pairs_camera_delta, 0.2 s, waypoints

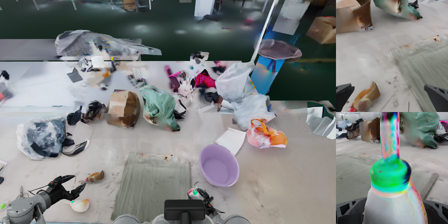R 153 490 1050, -51 -47 72, 86 -33 39, 60. L -459 353 888, 41 -15 90, 87 35 -34, 79. Camera 1174, 0 -67 -74

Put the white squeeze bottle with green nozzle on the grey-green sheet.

R: position x=-78 y=+1 z=+16 rotation rx=+1.4 ry=-6.5 rz=-9.5 grip=-41
